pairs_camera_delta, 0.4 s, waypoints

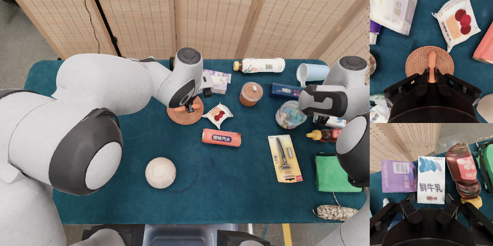R 569 -38 919, 24 42 87, -29 89 -35, 85. L 11 -73 917, 0 36 93, 22 91 -35, 12. Camera 861, 0 -36 -93

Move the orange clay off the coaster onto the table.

R: rotation rx=+0.0 ry=+0.1 rz=+0.0 | L: position x=-28 y=+0 z=-31 rotation rx=-0.1 ry=+0.5 rz=+0.0 grip=-12
